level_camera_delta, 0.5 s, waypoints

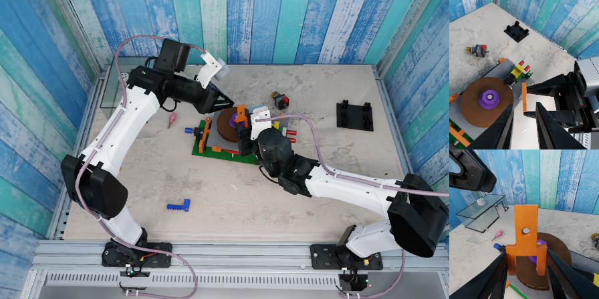R 40 718 492, -43 24 87, 90 13 41, 39. L -5 643 514, 81 56 17, 41 -35 -84, 22. Camera 949, -1 87 49, 100 2 0

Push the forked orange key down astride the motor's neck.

R501496500500500501461 L534526505497503504499
